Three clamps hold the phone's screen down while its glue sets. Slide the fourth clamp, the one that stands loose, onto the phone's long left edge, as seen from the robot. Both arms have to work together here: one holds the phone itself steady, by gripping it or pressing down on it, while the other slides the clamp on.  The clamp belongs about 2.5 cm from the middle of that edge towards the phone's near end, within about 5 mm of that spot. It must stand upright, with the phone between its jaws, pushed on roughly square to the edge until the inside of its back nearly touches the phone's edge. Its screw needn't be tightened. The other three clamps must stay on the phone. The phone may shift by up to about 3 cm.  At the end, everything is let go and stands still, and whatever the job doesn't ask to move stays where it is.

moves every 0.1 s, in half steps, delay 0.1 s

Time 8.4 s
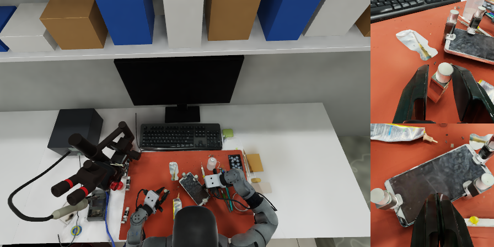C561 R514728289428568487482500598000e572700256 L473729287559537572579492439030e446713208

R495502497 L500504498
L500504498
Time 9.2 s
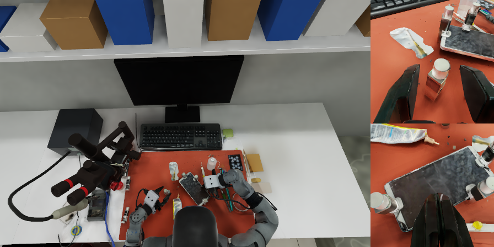C561 R513729288427566485481501598000e572700256 L473730286564537568575491434042e445712209

R496526497 L498500500504516503500
R496526497 L498500500504518503500
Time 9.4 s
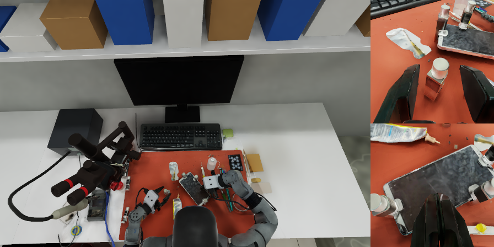C561 R512731288426566485481501598000e572700255 L473731286566537565572491432042e444712210

R496524497e500500500 L498500502504516503500
R496522497e502498500 L498502500504514503500
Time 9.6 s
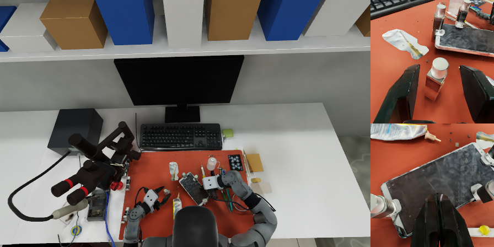C561 R512733288427566486481501598000e572701255 L474731286570536561568492427042e442712211

R498518498 L498502502502510502500
R496512497 L498502500501514504500
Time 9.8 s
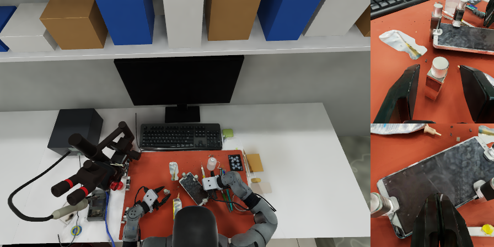C561 R512735288427567486482500598000e572701255 L473731285573536558565492424042e441712212

R496512499 L498502500503516505500
R496512499 L498504500503518505500
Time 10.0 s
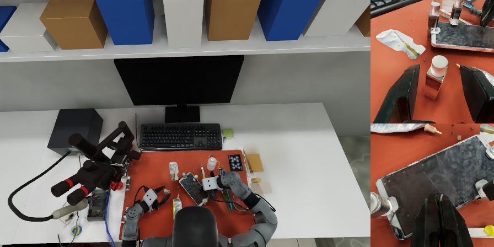C561 R512736287427567486482501598000e572701255 L474731285574536556563492423042e441712213

R498514500 L498504500504516503500
R500514500 L498504500503516505500
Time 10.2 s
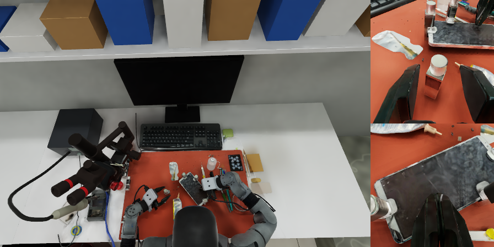C561 R511737287427567486481501598000e571701255 L474731285577536552558493418042e440712215

R500516498 L498504500503520505500
R500516498 L498506500503524505500
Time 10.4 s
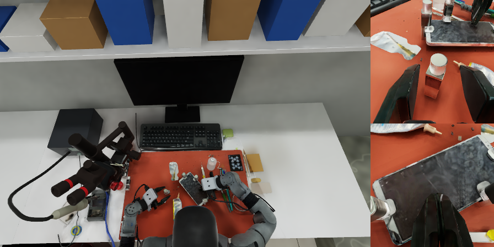C561 R511737287427566486481501598000e571702255 L474732285580537548553494416042e439712216

R502516498 L498506500503526505500
R502512498 L498506500503520505500
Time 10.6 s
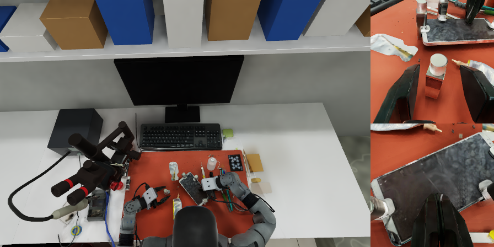C561 R511738287426566486481500598000e571702255 L474732285583537542547495412042e438712218

R504514499 L498508500503522505500
R505518497 L498508500503526505500
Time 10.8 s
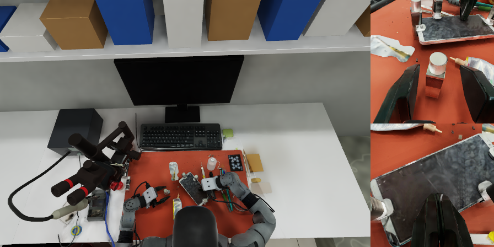C561 R511738288426566486481500598000e571702255 L474733285585537538542496409042e437712220

R505520497 L496508499503526505500
R507522495 L496510499503526505500
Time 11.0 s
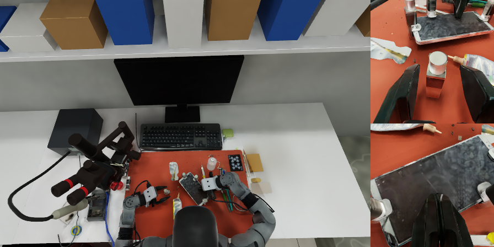C561 R510738288426565486480499598000e570702255 L474733284588538530533497406042e437712223

R509526496497504495500 L496510499503524505500
R511526496495504495500 L496506501503516505500
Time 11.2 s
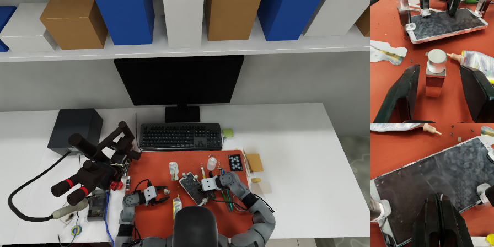C561 R510738288425565486480498598000e570703255 L474734284589538523526498403042e436712226

R509524494495504493500 L494504501501506504500e490490510
R511524494493504492500 L496500501e491490502
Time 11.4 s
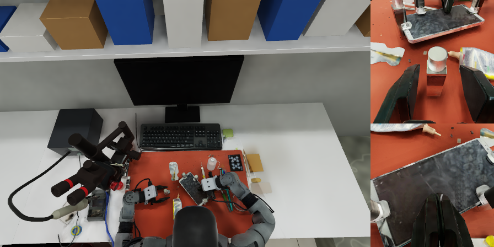C561 R510738288424564486479497598000e570703255 L474735284590539519521498402042e436712228

R511524494493504492500 L497496504
R513524495494504491500 L499494506
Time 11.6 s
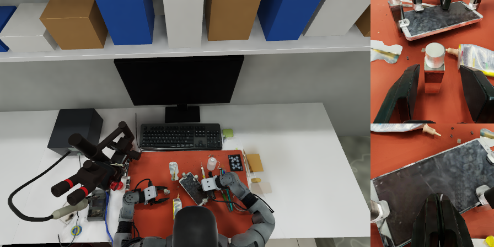C561 R510738288424564486479497598000e570703255 L474735283590540518521498402042e435711228

R511524494494504491500 L499494506
R512524492494504491500 L499494506
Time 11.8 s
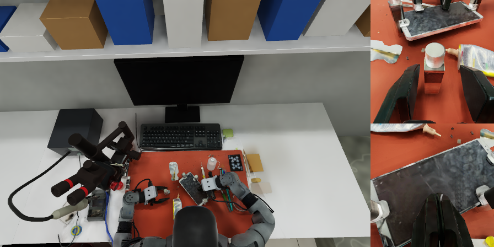C561 R510738288424564486479497598000e570703255 L474735283590540518521498402042e435711228

R511524494494504491500 L497496504
R511524494494504491500 L497498504
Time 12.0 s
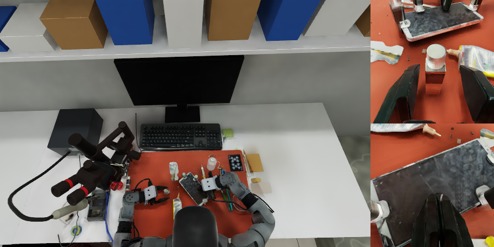C561 R510738288424564486479497598000e570703255 L474735284590540519521499402042e435711228

R513524495494504491500
R511522494496504491500
R511522494495504493500
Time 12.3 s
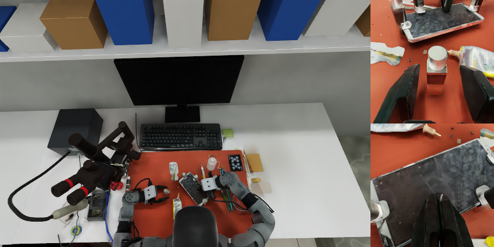C561 R510738288424564486479497598000e570703255 L474735284590540519521499402042e435711228

R511522494494504491500
R513524495494506491500
R514524493494504491500
R513524495494504491500 L499496506500494500486
R513524495494504491500 L498494510500488500486
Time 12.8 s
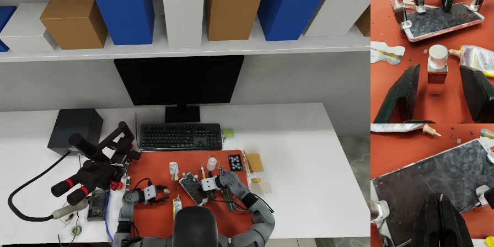C561 R510738288424564486479497598000e570703255 L474735284590540520522499402039e435711228

R513524495494504491500 L498494508500490500463
R511522494496504491500 L500496502500496500470
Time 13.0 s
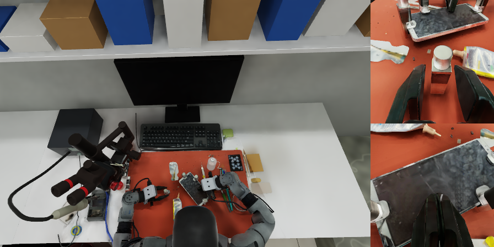C561 R510738288424564486479497598000e570703255 L473734285589540523525499403023e435711228

R511524494496504491500 L502498500500500498484
R511524494493504492500 L502498498500500498485
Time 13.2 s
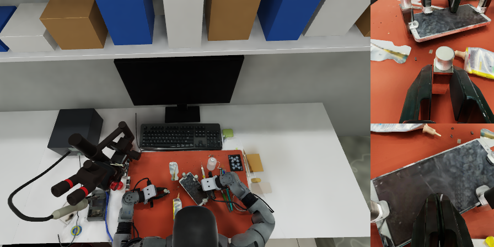C561 R510738288424564486479497598000e570703255 L473734285589540524526499403016e435711227

R513524495494506491500 L502498498500500498485
R511522494494504491500 L505488497
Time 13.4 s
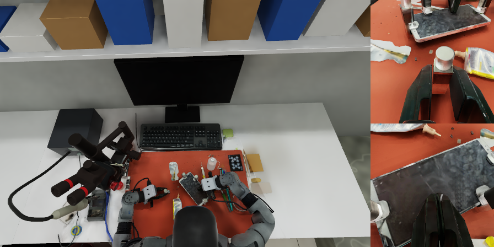C561 R510738288424564486479497598000e570703255 L473734285589540524526499403016e435711227

R512524492494504491500 L509476496
R513524495494506491500 L511472496
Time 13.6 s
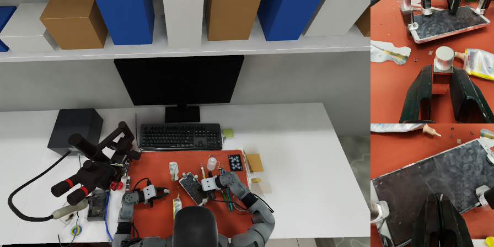C561 R510738288424564486479497598000e570703255 L473733285589539524526499403016e435710227

R513524495496506491500 L517474495
R513524495494506491500 L522476492e489484496
